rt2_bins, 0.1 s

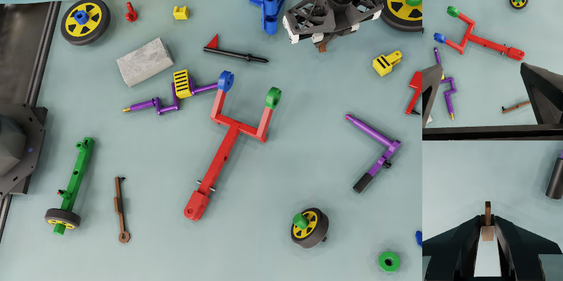R 204 -176 41, 10 25 -96, 38 -90 -20, 10. L -2 207 393, 0 -77 -63, -100 1 -1, 67. Camera -244 -205 707, 34 29 -89, 10 -96 -27

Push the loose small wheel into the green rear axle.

0 123 125 126 123 139 121 255 128 128 128 128 128 128 0
